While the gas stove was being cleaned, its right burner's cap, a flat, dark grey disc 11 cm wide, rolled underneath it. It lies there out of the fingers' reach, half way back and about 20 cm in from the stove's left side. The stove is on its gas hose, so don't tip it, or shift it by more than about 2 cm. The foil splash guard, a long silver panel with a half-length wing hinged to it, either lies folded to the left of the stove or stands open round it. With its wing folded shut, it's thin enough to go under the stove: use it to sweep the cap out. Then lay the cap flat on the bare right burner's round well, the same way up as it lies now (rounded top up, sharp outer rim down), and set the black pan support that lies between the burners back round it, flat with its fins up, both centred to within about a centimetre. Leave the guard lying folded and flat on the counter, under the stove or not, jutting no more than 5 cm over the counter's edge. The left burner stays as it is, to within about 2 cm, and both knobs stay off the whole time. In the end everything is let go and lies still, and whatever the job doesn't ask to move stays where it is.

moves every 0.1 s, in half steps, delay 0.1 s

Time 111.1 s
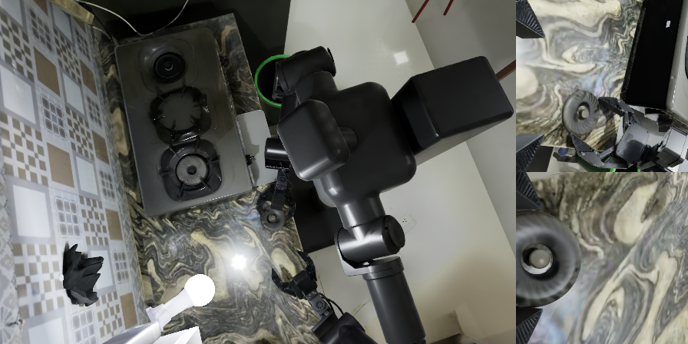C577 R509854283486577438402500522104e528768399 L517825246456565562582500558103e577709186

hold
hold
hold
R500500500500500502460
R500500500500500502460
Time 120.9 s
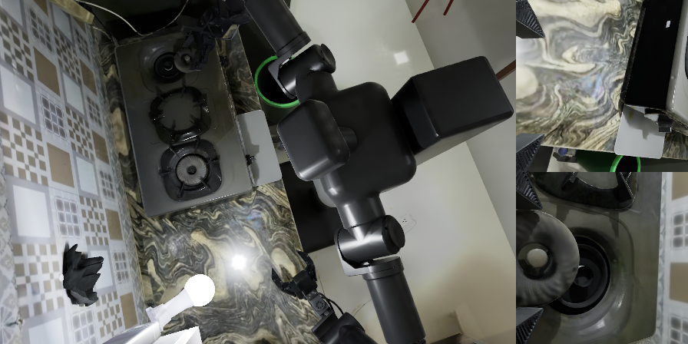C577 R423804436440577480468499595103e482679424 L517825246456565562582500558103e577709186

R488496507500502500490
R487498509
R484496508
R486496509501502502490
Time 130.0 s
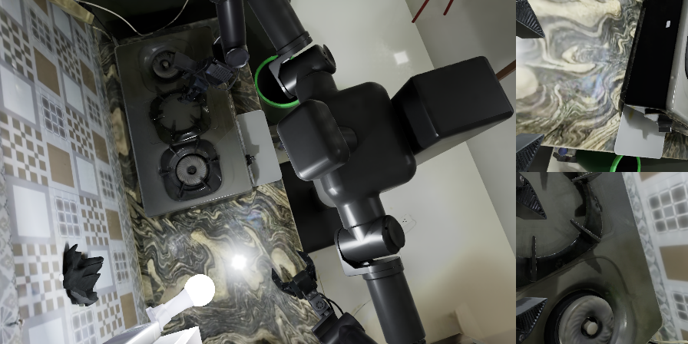C577 R420801403436577509514500599085e481676422 L517825246456565562582500558103e577709186

R501516502
R501514502500500498491
R498512500500500500491
R500512500500500500493
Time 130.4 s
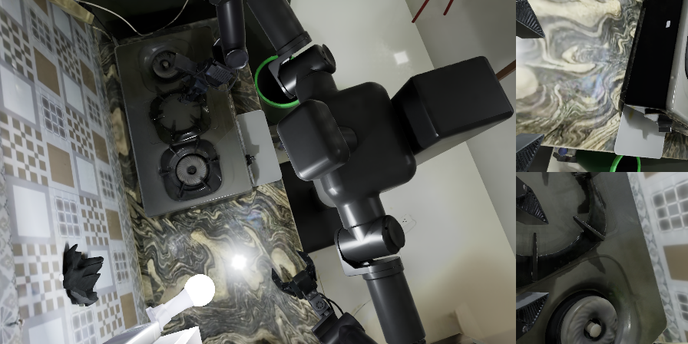C577 R420804404436577509514500599075e481679423 L517825246456565562582500558103e577709186

R501514502
R500514502
R502512500
R502506500500500498465
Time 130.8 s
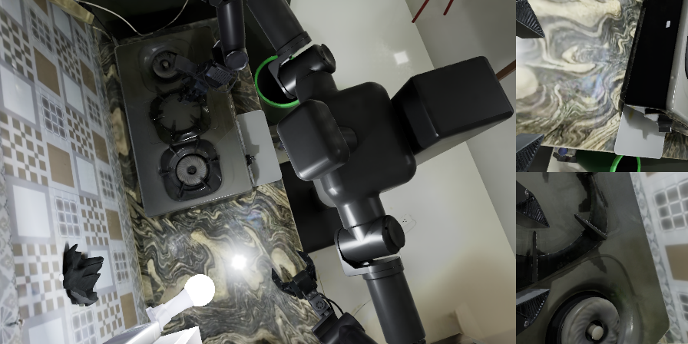C577 R419806404436577509514500599071e481681424 L517825246456565562582500558103e577709186

R502502500502500499465
R500500500502500500473e507504506
R500500500500500500480e507502506
R502502500500500500480
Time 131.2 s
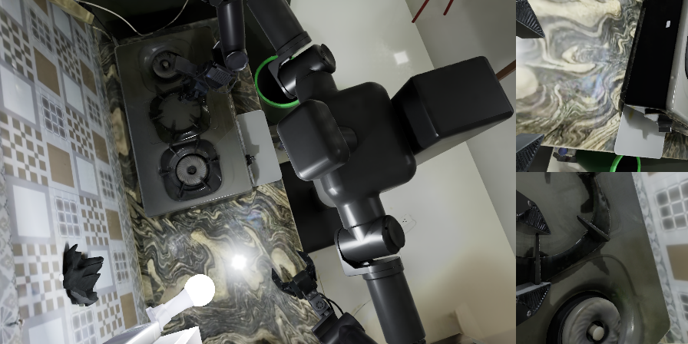C577 R419806404437577510514499599056e481682425 L517825246456565562582500558103e577709186

R501500502500498500480
hold
hold
hold
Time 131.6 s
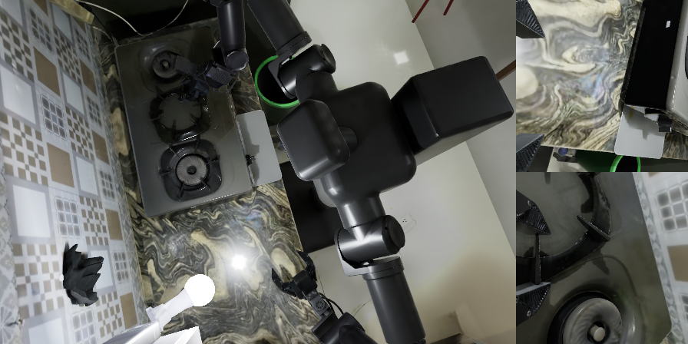C577 R420807404437577509514500599056e481682425 L517825246456565562582500558103e577709186

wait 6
R500488500
R500476500
R492460508
R487448520500502502490
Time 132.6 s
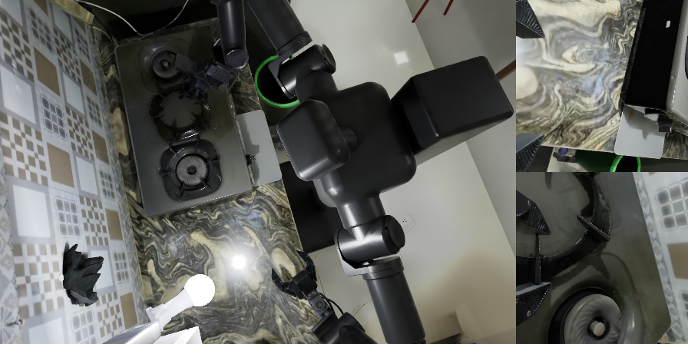C577 R420804405438578509514499599056e482679424 L517825246456565562582500558103e577709186

R481462545
R476480558501502502490
R477490571501506502490
R475490568e520496513
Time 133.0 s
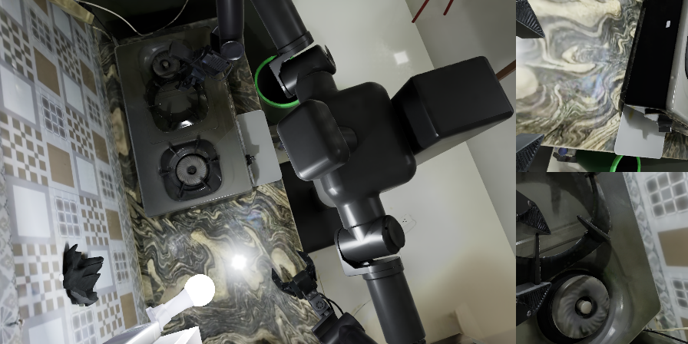C577 R418799414438578511516499599056e484672423 L517825246456565562582500558103e577709186

R475492570501504502490e520500513
R474494572501506502490
R479494544
R480494547500504502490
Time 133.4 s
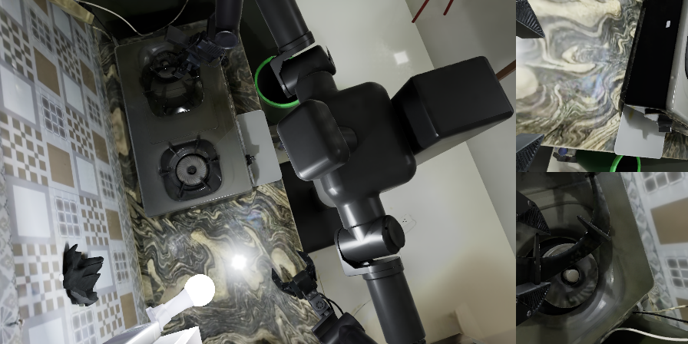C577 R414799428438577513519499598056e487672425 L517825246456565562582500558103e577709186

R480496557
R476494574501506502490
R482494549
R483494545
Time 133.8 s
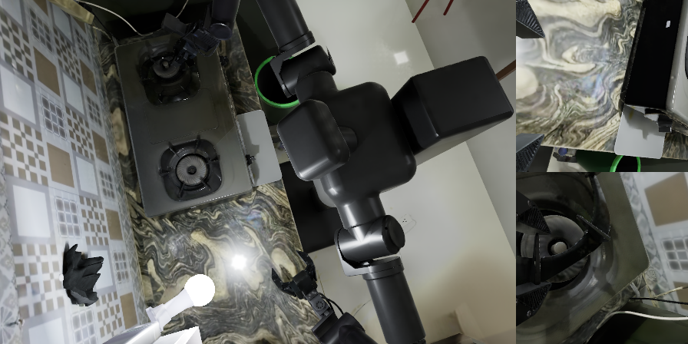C577 R411799439438577514522499598056e487673426 L517825246456565562582500558103e577709186

R482496547500502502490
R482496555
R486498542502504500490
R488498534
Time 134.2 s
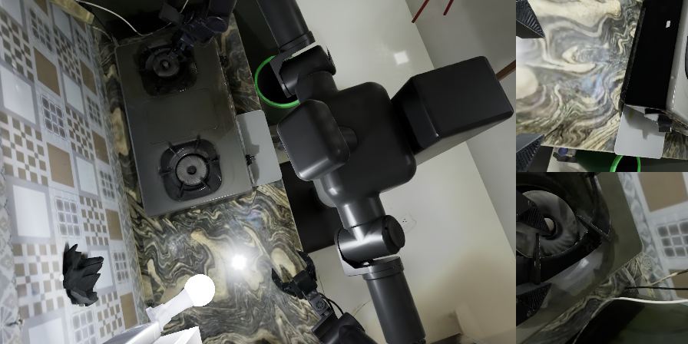C577 R409799449438577516524499597056e488674427 L517825246456565562582500558103e577709186

R488496516e508508508
R486494509e510506509
R487492511
R488492516
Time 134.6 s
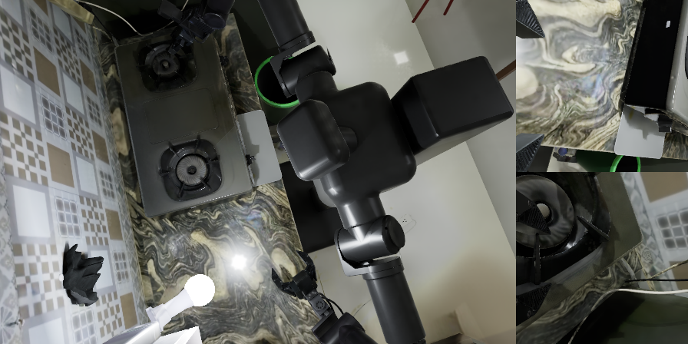C577 R408799453439577516524499597056e489676428 L517825246456565562582500558103e577709186

R491494512
R491496512500502502490
R491496510
R491496510
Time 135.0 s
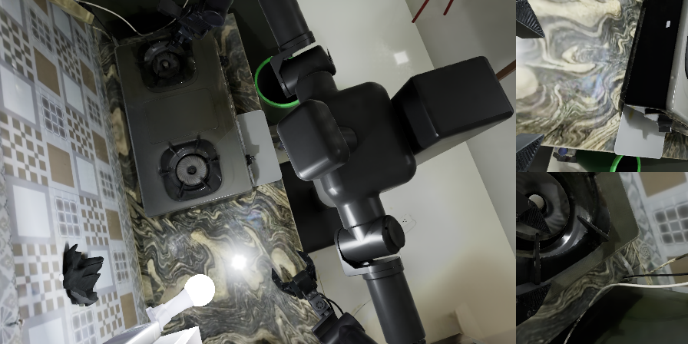C577 R407799456439577517525499597056e489677429 L517825246456565562582500558103e577709186

R490496508
R491496504
R490494498
R489494495
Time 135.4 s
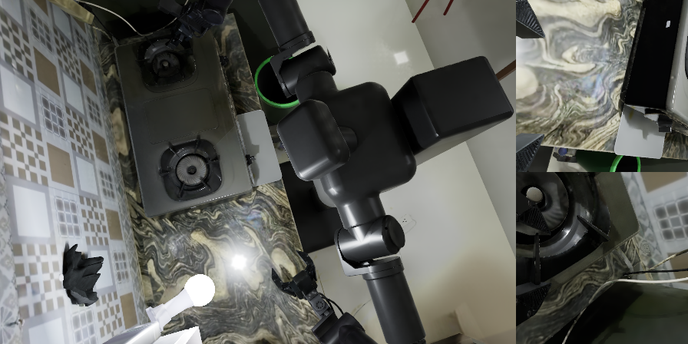C577 R407800458439577517526498597056e489677429 L517825246456565562582500558103e577709186

R489494495
R491494494
R491494494
R493494496
R494494499
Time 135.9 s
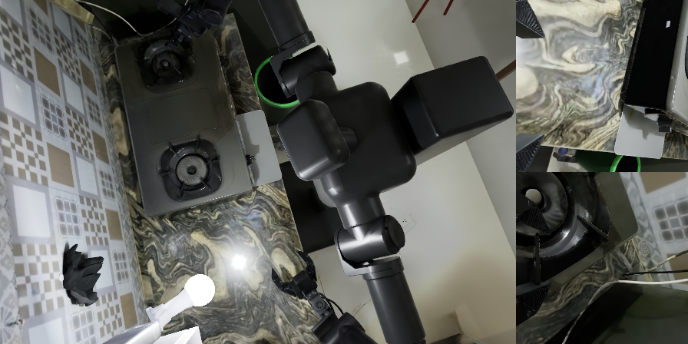C577 R407799458439577517525499597056e489677429 L517825246456565562582500558103e577709186

R496496499
hold
hold
hold
